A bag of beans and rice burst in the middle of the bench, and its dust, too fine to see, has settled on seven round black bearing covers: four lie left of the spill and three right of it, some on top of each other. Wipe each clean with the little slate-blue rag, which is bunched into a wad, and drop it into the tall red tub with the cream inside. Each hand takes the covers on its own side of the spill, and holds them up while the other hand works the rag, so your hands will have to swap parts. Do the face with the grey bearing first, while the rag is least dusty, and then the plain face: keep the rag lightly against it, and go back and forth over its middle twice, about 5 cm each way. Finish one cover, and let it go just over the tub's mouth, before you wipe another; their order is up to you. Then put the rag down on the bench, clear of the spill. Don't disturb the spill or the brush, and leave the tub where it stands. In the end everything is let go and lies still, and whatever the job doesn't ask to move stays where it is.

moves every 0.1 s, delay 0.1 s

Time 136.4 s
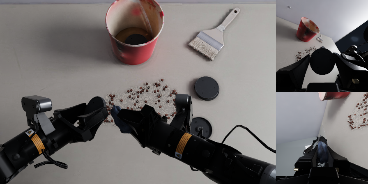C566 R497654303417528549520596478027 L481658309568532565567438460073

R505498502546488475490 L499514499513510520490
R505498502552487471490 L498511500516510522490
R505498501554486470490 L498507501520511523490
R504498501556485468490 L498504502523512524490
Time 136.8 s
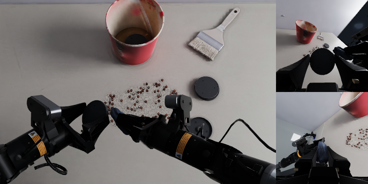C566 R497654303417529548547582532027 L481662308569536563572462442073

R504498501557485468490 L497502503525511524490
R504499501557485468490 L501502505521511522490
R504498501557485468490 L505504507517511520490
R504498501553486470490 L508505508513511518490
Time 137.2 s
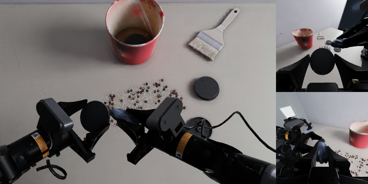C566 R497654303418529549554513583027 L482662308570538561566501425073

R504498500549487472490 L510507507512512518490
R500501498535486479490 L508511504512513518490
R497505496522485484490 L506512502513513518490
R494509494512484487490 L502513499513514517490
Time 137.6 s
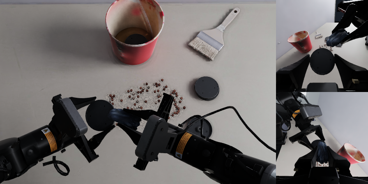C566 R497654302417530547535463586027 L485666309571543556553520418073

R493514494507483487490 L500514497514514516490
R494519493505483486490 L496514493514514516490
R494522492503483486490 L494515489514514515490
R494526490503483487490 L493515487513514515490
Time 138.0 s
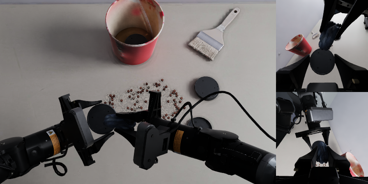C566 R494657301414539534509447584027 L486670307571548551533541415073

R493526489503483488490 L492513487513514514490
R494520490501488493490 L494507491510509509490
R492514495498494498490 L496502496506504504490
R491512499496499501490 L497499499503501501490
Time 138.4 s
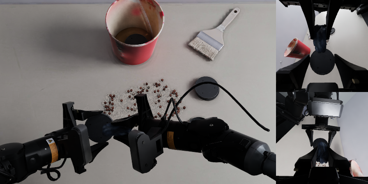C566 R492664298416549522486441580027 L484675302571553546513555417073

R491509501496500502490 L498497501
R492507501495501503490 L498497501
R492506500495501503490 L498498501
R493506499495501503490 L498499501
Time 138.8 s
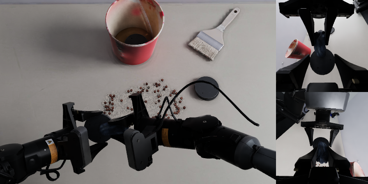C566 R490667300416550521485441579027 L484674302571553546511557418073

R494504498496501503490
R495505499496501503490
R495505500496501503490
R496506500495501503490
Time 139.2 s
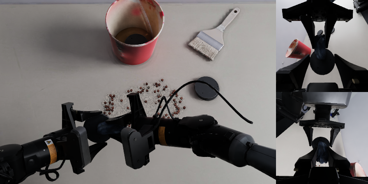C566 R488668301416550521485441579027 L483674302571552547512557418073

R498505499495501503490
R499504498495502502490 L501498500
R500504498495502502490 L501498501
R501504499495502502490 L501498501
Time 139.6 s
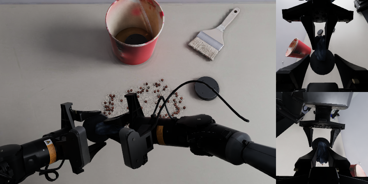C566 R487669301415549520484441579027 L483675303571553547512556418073

R501504499495502502490
R501504498496502501490
R502504498497501500490
R502504498
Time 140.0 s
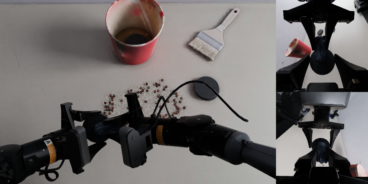C566 R487669301414548520487443581027 L483675303571553547513556418073

R502504498
R502504499
R502503500
R501502500
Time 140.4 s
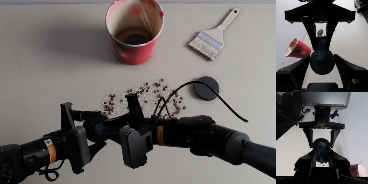C566 R487669300414548519487443581027 L483675303571553547513556418073

R501502501
R501502501
R501502501
R501502501
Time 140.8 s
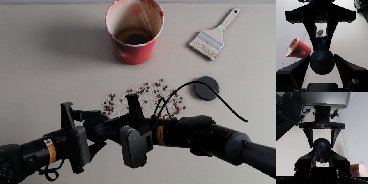C566 R487669300414548519487444582027 L483675303571553547513556418073

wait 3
R493501500
R485501499500500501490
R471502497
R461502497 L502499499
R469500499 L503499498
R475498500 L503499498
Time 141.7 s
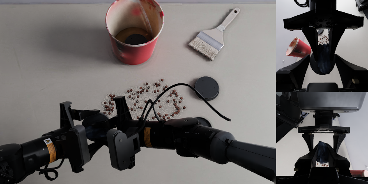C566 R479671299414548517486445582027 L482675303570553548513556418073

R477498501 L502499498
R491497502 L502499498
R507497504 L502500498
R524497506 L501500498
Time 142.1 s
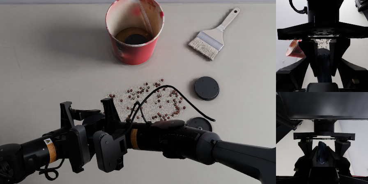C566 R474671298414548517486445582027 L483674303571553547513556418073

R538496508
R535497509501502499490 L497502501
R531499509501503498490 L496503502
R528499508501503498490 L496503502
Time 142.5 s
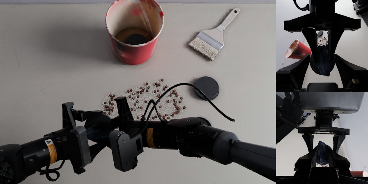C566 R482669298413546516485444582027 L484674302572551546513556418073

R513500507501503498490 L496503502
R497501505500503499490 L497503501
R479501503500503499490 L497502501
R465501501 L498502501
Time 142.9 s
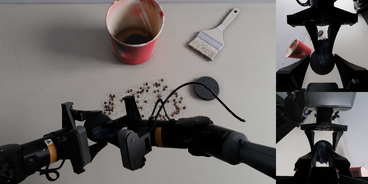C566 R485670299413547517486445582027 L483674303571552547513556418073

R468500501
R472499500 L504498498
R474497500 L504498498
R489496502 L504498498
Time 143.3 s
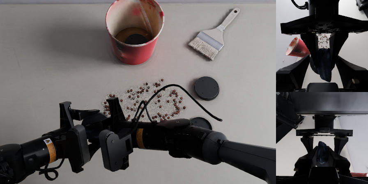C566 R475671298414548517486445583027 L482675303570553548513556418073

R505496504 L503498498
R524496506 L503498498
R537495507 L502499499
R535496509
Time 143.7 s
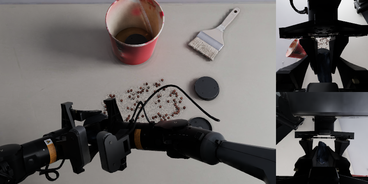C566 R478670298413547516485445582027 L484674302572551546512556418073

R531498509501503499490 L497502502
R528499508501503499490 L496502502
R525490502501503499490 L497502502
R521482496501503498490 L497502502
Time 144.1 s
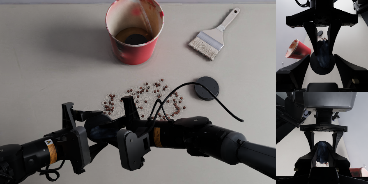C566 R486669299413547516486445582027 L484674302572551546512556418073

R520489495498503499490 L500497516499495500490
R520495495496502500490 L503493530498491499490
R520500496495502502490 L505492540497488499490
R513496495496501503490 L503497532496490499490
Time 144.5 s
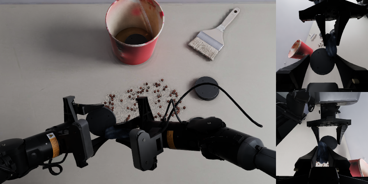C566 R494670299417552519488449585027 L486671307571550549516557419073

R514504492494499503490 L503496534496489498490
R517512491492499502490 L505493539495487497490
R521514495491500503490 L505495543493484497490
R515508497493500504490 L502501533494487498490
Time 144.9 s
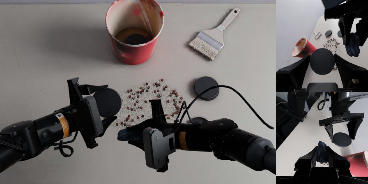C566 R501675298418554518490456589027 L488668319567549555526554420073

R514511498492501504490 L502503533493487498490
R515514498491501505490 L505502534493486498490
R518518499490502505490 L507500540493485497490
R512511498493501505490 L505502530494488498490
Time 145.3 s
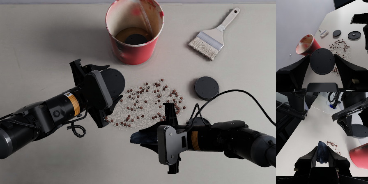C566 R509682298418556514495468595027 L491666331560550562541548422073

R510509499494501506490 L504503530494489498490
R510510500494501507490 L505503533493488497490
R512514501493502508490 L507501540492486496490
R507507501496502507490 L505503529493489497490
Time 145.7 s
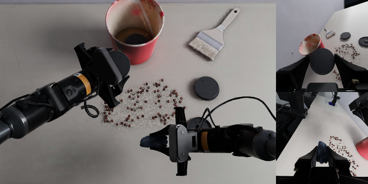C566 R516691298417555511500481598027 L494663345553550568554542427073

R505507501497502507490 L504503529492488496490
R505510502497503507490 L505503532492487495490
R505511503497503507490 L505503534491486494490
R501515503500502506490 L506503536490485491490
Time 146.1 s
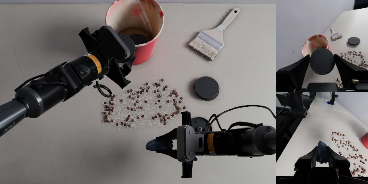C566 R519696297416553509503488599027 L496662354548551571563536431073

R497518504502500505490 L506504538489485490490
R496513504504500504490 L504505531490487491490
R496508505504500504490 L503508529490489491490
R495504506505500504490 L501510528490490492490
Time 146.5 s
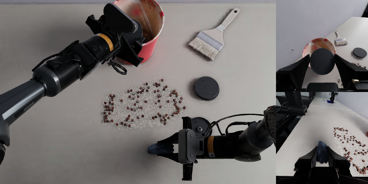C566 R520704296415552509504491599027 L501661366543552574577520440073

R495502507505500504490 L501511526490491493490
R495499507505500504490 L500511518492494495490
R495496507504501504490 L499511514494495496490
R496497507504501502490 L498511513495496496490
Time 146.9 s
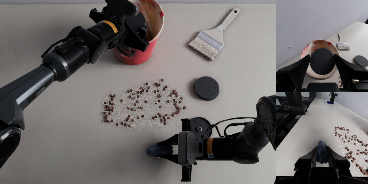C566 R519706296414550509504490599027 L502662373542554573583510445073

R497497507504500502490 L498510513495496497490
R497497507504500501490 L498510511495496497490
R497497507504500501490 L498509510496496498490
R497498507503500501490 L498509509496496498490
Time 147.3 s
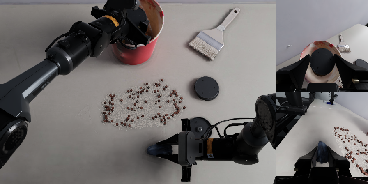C566 R519706296413549509505490599027 L503663377542554573585505448073

R497498505503500501490 L497509509496497498490
R498499505 L496509509496497498490
R498499504502500501540 L496509506497498500522
R499499502501500501540 L496508503497499500522
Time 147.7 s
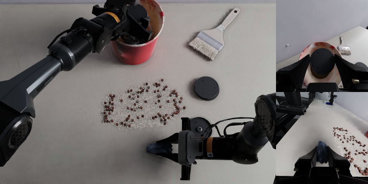C566 R519706298413549511505488599030 L503664379541554573587501450075

R499499500500500500540 L497507501498499501517
R499499499500500500526 L496509500
R499499499500500501511 L496510500497499501500
L496510500497500502500
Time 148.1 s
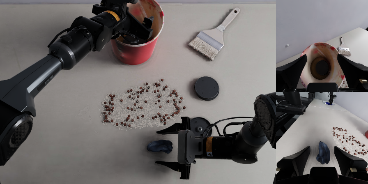C566 R519706298413549511506487599076 L503663380542554573587500451093

L497509500
L497507500
L499503500
hold
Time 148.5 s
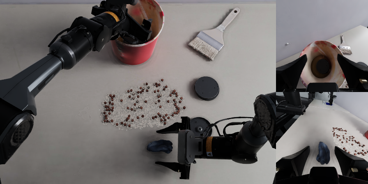C566 R519706298413548511506487599078 L502665380541556572587501451093

hold
hold
hold
R500494500 L504499486501503501500
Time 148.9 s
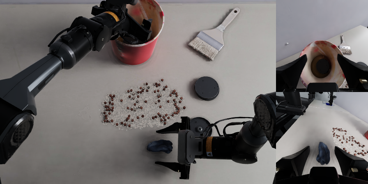C566 R519706298413548511506487599078 L502665380541556572587500451093

R501488500 L509499471502505502500
R501484501 L512498460503508503500
R501487500 L514493467504507501500
R501484498 L514493467505508501500
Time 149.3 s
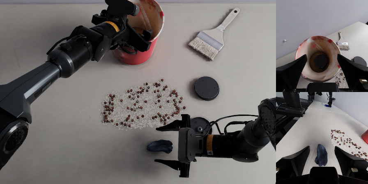C566 R518702299412546512506486599078 L504667370543558569584502446093

R502478497 L513496464506509502500
R502473497 L514499458506511503500
R502480497 L512498467506509503500
R510488508498504496516 L512501468506510502485
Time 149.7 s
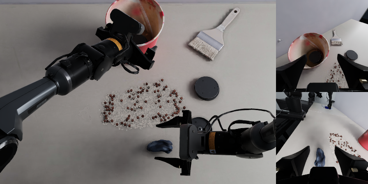C566 R518695299412546512506486599078 L507668360547558567580505440093

R518492521498508494516 L512505466506511501485
R524491533499512493509 L513508460505513501492
R520493528500510495500 L511505468504510500500
R522496529500511495500 L512506468503511499500
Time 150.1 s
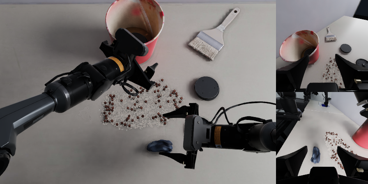C566 R523691306416550519515488598094 L509672348552557564572511431079

R525498532499512494500 L513508465503512498500
R529498537498514493500 L514512459503514498500
R524499529499511494500 L512508467503511498500
R524500528498512494500 L512509467502512498500
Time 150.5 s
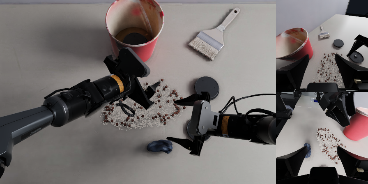C566 R529691314420554526524489596094 L511676340558556559564512424079

R526501530497513494500 L513510465502514497500
R530501534496515494500 L513513459501516497500
R531502535496517494500 L514515456500518497500
R532504534495517494500 L514515455500519496500
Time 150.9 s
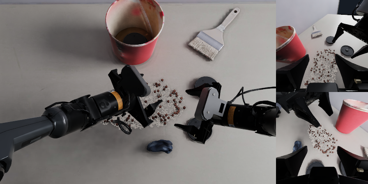C566 R537692324428559535538491592094 L514682328567555549552511416079

R528504529495515495500 L513513460500517496500
R528505529494516496500 L513515459498517496500
R528507528493517496500 L512518458497518496500
R524506523494514496500 L509516465497515497500
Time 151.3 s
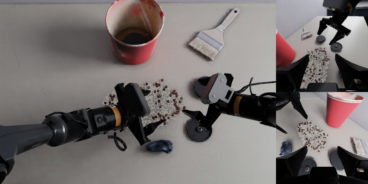C566 R545693333436564543552495585094 L518686317577552537538509408079

R522506521494513497500 L508515466497515497500
R521505520495512497500 L508513469496514497500
R520504519496512497500 L507512470496514496500
R517503515497510497500 L505509475496511497500
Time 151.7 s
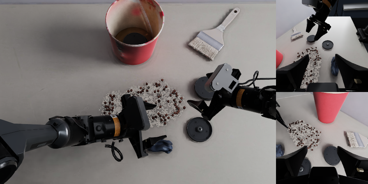C566 R549694338442567546560498580094 L520690310582551526526507404079

R515503512497509498500 L503508478496509498500
R514503511497508498500 L502507481496508498500
R514503511498507498500 L501507482496507498500
R513502511498507498500 L501507483497507498500
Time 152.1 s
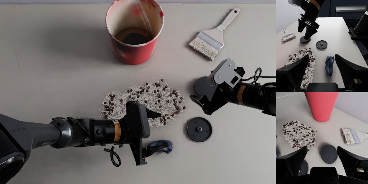C566 R552695341446569548567501575094 L521692305585549516516504401079

R513502510499506498500 L501507484497506499500
R513502510499506498500 L501507484497506499500
R513502510499506497500 L500507484497506499500
R511501508499505497500 L500505486497505499500
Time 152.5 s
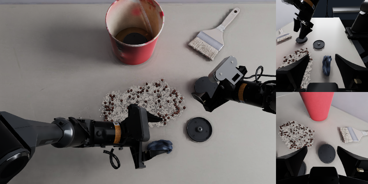C566 R553696343447570549569502572094 L522693302586549512512503401079

R509500506499504498500 L499503488497504499500
R508500505500503498500 L499502490498503499500
R507500504500503498500 L498502492498502499500
R507500504500503498500 L498503492498502500500
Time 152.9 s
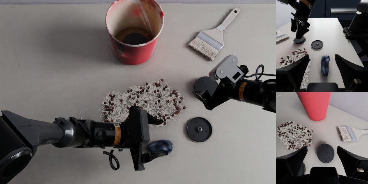C566 R554696344448570549570502571094 L522694301587548510510503400079

R507500504500503498500 L498503492
R506500504 L499502493
R504499503 L499501496
R503499501 L500501497
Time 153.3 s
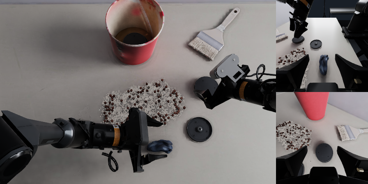C566 R555696344451571550572501569094 L522694300587548508508501400079

hold
hold
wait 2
R499513503 L501513499500505500500
R499526507501500500500 L503527498500510500500
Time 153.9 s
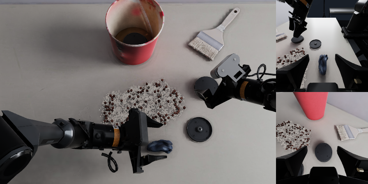C566 R556696345451571550572501569094 L522695299587548507508500400079

R499531507 L504531499501510499500
R498529505 L504527501502508499500
R497520503 L504516503503504498500
R496513501 L503508505503502498500
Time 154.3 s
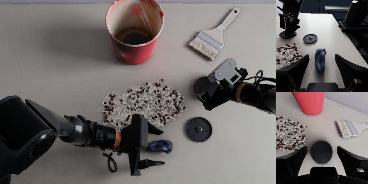C566 R557706347453572551573500568094 L522706297587549497498497400079

R495506499 L503502505503501498500
R494502499 L503499506503500499500
R494501498 L503497506
R494501498 L503497506
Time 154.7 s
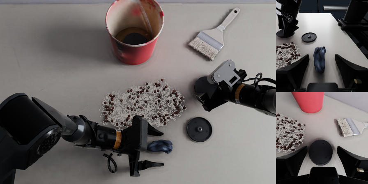C566 R557708347453572551573500568094 L522708297587549496497498400079

R494501498 L503497506
R494501498 L503497506
R495501498501499501460 L502498504502500499460
R497501498500500500460 L501499503501500500460
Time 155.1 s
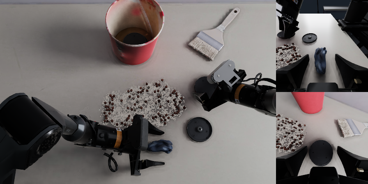C566 R557707347452571551573500568081 L523707297588548497497500400065

R498501498500500500460 L500499502500500500460
R499501498499500500460 L500500502500499500460
R499502497499500500460 L499501501500499500468
R499502498499500500460 L499501500500500500474
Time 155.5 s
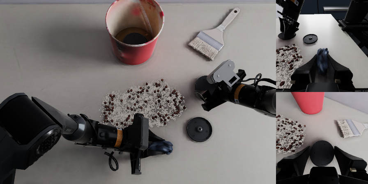C566 R556707347452571552573500568074 L523707298588548498497500400026

R499501498 L499501499500500500475
R499501498 L499501499500500500475
R499501498 L499501499500500500475
R499494498 L499493499
R500486498 L499486498
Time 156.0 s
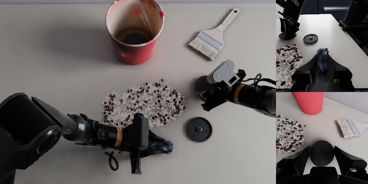C566 R556707347452571552573500568074 L523707298588548498497501400026

R500472498 L499472498
R503459501 L499461498
R501452501502503501490 L500451496499494497490
R498452501503505503490 L501446495499487494490
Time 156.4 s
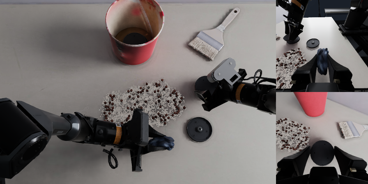C566 R555699344451572549572503569074 L523695299589546500499501400026

R494453500504508505490 L501444492500481491490
R492456497503509507490 L501444489501478489490
R490460493503511510490 L498446490501477488490
R488462491502512512490 L495447491501477488490
